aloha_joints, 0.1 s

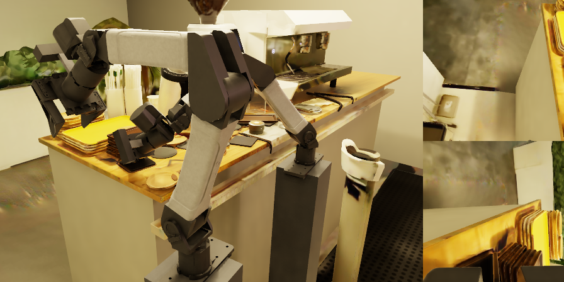R joints 53 130 92 -1 38 -50, 430 57 64, 85 13 -51, 52 -15 84, 5. L joints 1 72 72 -40 1 1, 341 311 233, 77 0 -64, 0 -100 0, 74. Camera -338 736 481, 53 -77 -36, -82 -57 0
[0.020, 1.252, 1.258, -0.699, 0.016, 0.012, 1.00, 0.932, 2.272, 1.601, -0.021, 0.655, -0.875, 0.07]

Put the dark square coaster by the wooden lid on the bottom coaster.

[0.020, 1.252, 1.258, -0.699, 0.016, 0.012, 1.00, 0.932, 2.274, 1.605, -0.034, 0.663, -0.869, 0.00]
